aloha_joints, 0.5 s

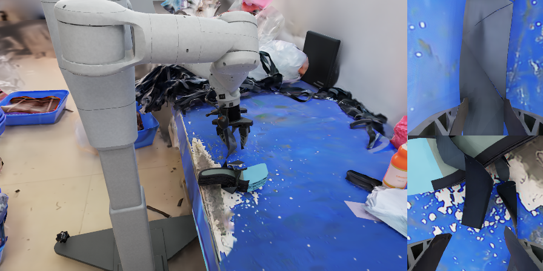R joints -5 -93 -34 -76 -37 -48 53, 378 39 93, 13 -19 -97, -74 64 -23, 55. L joints 53 -48 -32 -75 18 19 -70, 415 223 36, -1 -14 -99, -100 7 0, 33. Camera 75 -765 683, 19 82 -54, 97 -23 0
[0.917, -0.837, -0.559, -1.304, 0.322, 0.329, -1.218, 0.40, -0.090, -1.626, -0.597, -1.333, -0.647, -0.837, 0.926, 0.67]

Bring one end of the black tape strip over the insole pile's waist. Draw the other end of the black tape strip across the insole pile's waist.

[0.917, -0.837, -0.559, -1.304, 0.322, 0.329, -1.218, 0.00, 0.038, -1.606, -0.581, -1.420, -0.545, -0.853, 0.962, 0.68]
